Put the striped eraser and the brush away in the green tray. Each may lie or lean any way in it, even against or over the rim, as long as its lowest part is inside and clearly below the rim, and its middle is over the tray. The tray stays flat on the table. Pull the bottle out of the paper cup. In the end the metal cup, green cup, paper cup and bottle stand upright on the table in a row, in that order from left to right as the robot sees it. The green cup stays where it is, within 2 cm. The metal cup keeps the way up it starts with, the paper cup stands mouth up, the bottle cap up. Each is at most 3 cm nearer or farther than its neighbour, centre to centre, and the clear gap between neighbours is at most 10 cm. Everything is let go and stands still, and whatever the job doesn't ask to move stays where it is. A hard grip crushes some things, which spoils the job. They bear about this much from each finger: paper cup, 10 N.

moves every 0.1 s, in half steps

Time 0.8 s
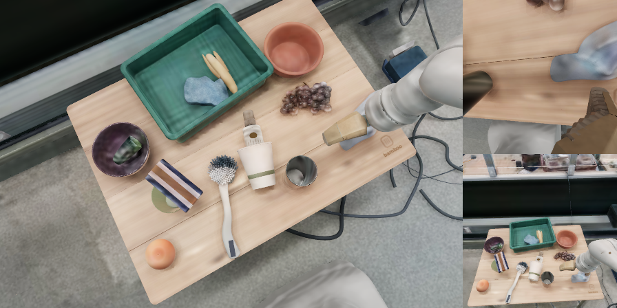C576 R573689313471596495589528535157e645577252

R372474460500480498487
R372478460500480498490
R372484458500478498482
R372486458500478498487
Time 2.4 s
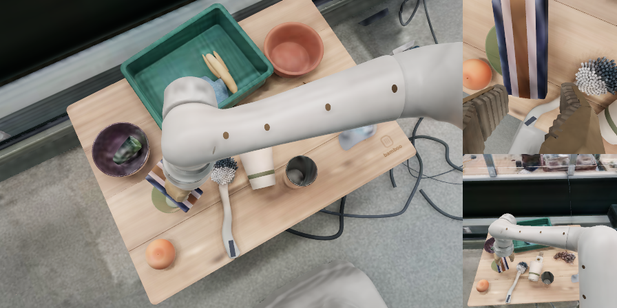C576 R477681280483597481561525575083e576581286

R456506482500492500500
R471506488
R486504496
R494502497
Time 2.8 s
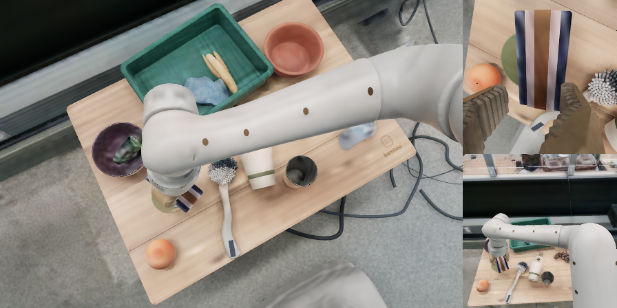C576 R472681278484597481559525577083e570583286

hold
hold
R504512497
R509524491
R509542489
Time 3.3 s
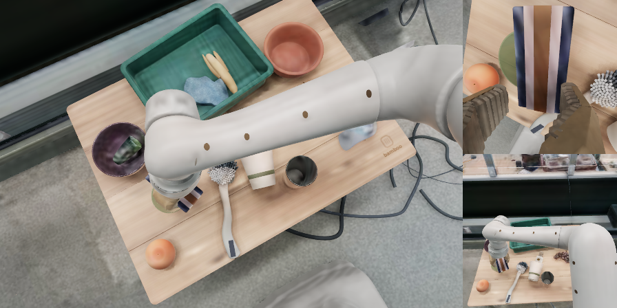C576 R472684277484597481559525577083e570584287

R507552489
R505542493
R503528494
R501516496500498498487
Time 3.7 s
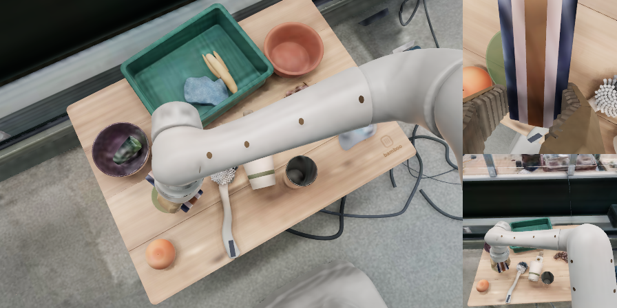C576 R473692276484597481559525576080e569587288

R501510496500498498487
R500504498500500500464
R500502500500500500470
R502500500500500500483
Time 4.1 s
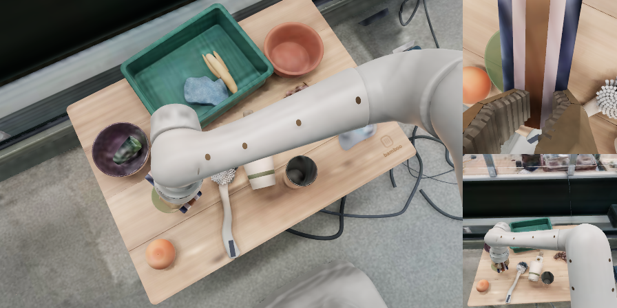C576 R473692276484597481559524577049e568587288

R502500500500500500492
R502484500500500500493
R502466500500500500493
R498458502
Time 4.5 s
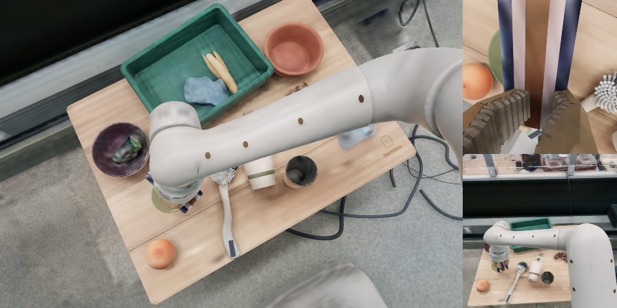C576 R473689276485597481559524577049e569586288

R498460502
R498476500
R498488500
R500494500
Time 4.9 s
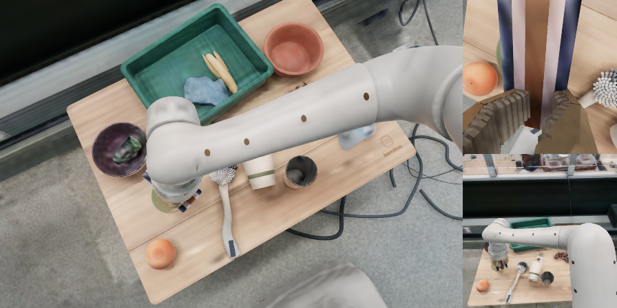C576 R473686276485597481559524577049e569584287

R500494500
R500494500
hold
hold
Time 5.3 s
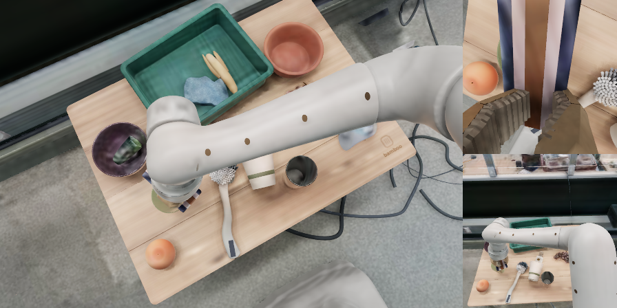C576 R473685276484597481559524577048e570584287

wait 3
R500494512
R503488525
R509476558500506500490
R514468584500510500490
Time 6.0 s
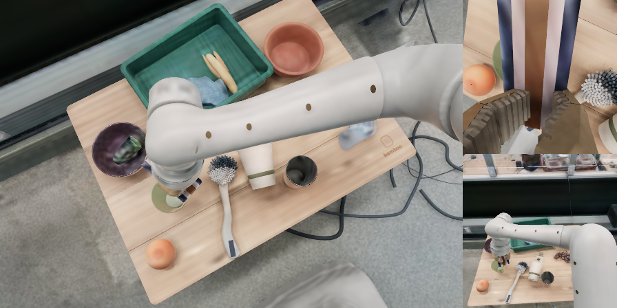C576 R474681283484597481560525576048e571583287

R516470611500514500490
R519476623500514500490
R522490630500514498490
R522500632500516498490
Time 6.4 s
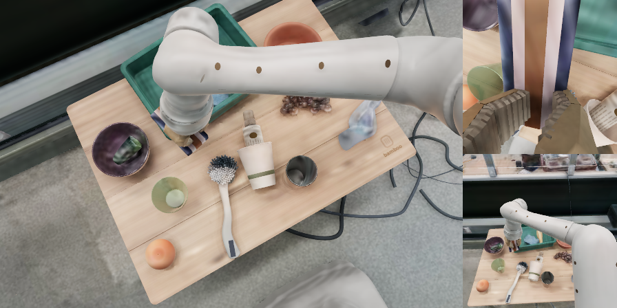C576 R478675309482597483567524570048e573585288

R518518627500516500490
R515532623500514500490
R516562611498512498490e465544524
R514584600498510498490e459554525
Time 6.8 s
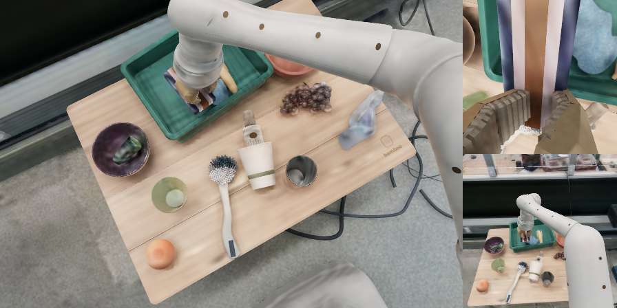C576 R481682335480597485573525563048e569593292

R511600576500508498490
R506608551500506498490
R503596525
R501582508
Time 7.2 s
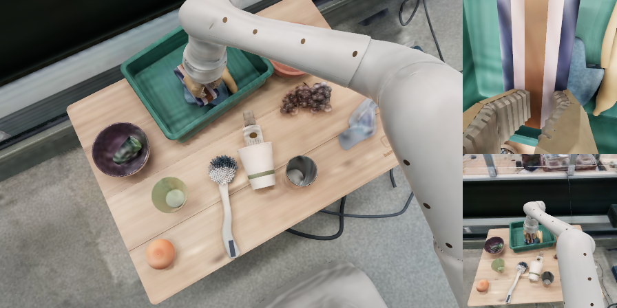C576 R483701344480597486576525561048e565604296

R500556500
R500538500
R498522500
R500516500
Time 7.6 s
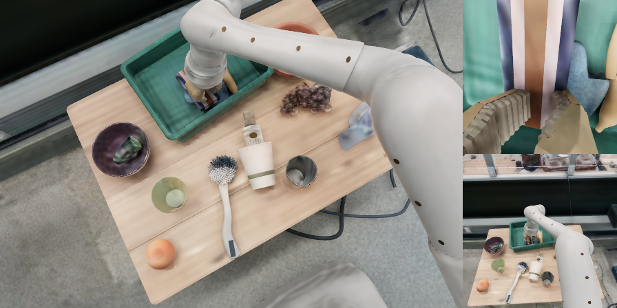C576 R483707345480597486576525560048e564607297

R500508500500500500520
R500506500500500500520
R500506500500500500513
R500506500
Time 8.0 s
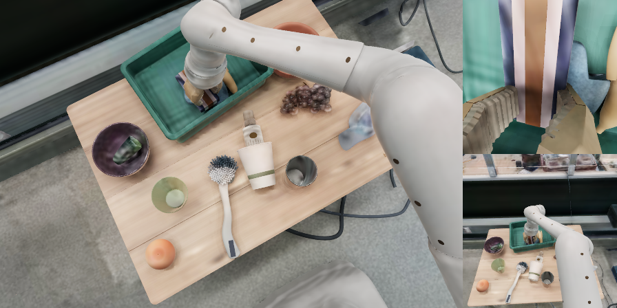C576 R482707345480597486576525561067e564608297

R500506500
R500504500
hold
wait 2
R500486500
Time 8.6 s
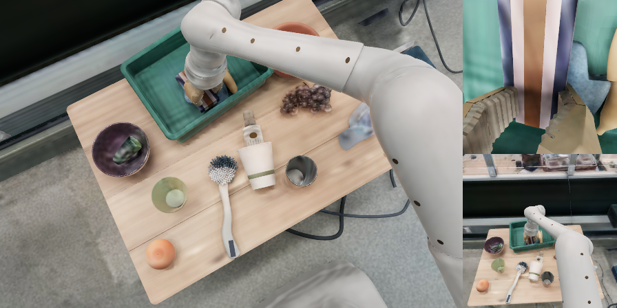C576 R483707344480597485576525560067e564607297

R500472500
R507434489
R517406476
R547412445502500498500
